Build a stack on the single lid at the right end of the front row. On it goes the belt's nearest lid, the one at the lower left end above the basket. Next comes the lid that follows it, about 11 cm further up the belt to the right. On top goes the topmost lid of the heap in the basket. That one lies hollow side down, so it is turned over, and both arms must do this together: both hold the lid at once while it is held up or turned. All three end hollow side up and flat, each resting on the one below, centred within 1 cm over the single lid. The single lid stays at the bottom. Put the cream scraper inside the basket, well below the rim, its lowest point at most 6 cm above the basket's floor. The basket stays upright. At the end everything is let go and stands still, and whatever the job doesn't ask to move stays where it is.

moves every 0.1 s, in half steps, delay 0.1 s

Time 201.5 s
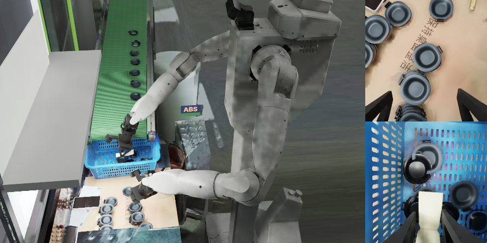C535 R418832647469595498481495598030e507734714 L450823562469587539581502559073e560743494 E494561

R512574493
R508564498
R510556496
R508550494
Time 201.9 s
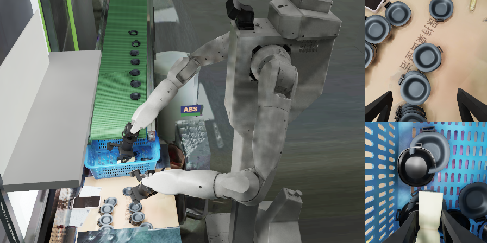C535 R419844647470595498480496598030e508738708 L450823562469587539581502559073e560743494 E494561

R506542496
R510536498
R510522500502500498514
R508510500502500500513
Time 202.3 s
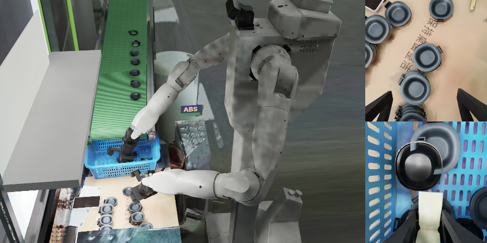C535 R419850646470595498480496598033e508740704 L450823562469587539581502559073e560743494 E494561

R506504498502500500509
R506504500
R508504500
R508504500
